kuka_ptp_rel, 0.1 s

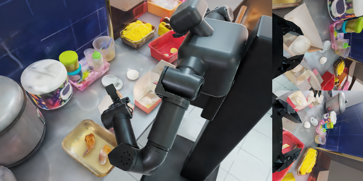R joints 33 -8 -60 -138 -5 39 75, 273 -442 302, 77 32 -56, 39 -92 2, 103. L joints -2 62 -33 -126 66 38 9, 351 125 129, 41 -53 -74, -59 -77 23, 78. Camera -77 706 1132, 30 -55 -78, -88 -47 0

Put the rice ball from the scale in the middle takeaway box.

L: PTP_REL {A1 -0.10, A2 -1.45, A3 -1.16, A4 2.13, A5 -2.43, A6 -0.98, A7 -1.25}
L: GRIP(74.1)
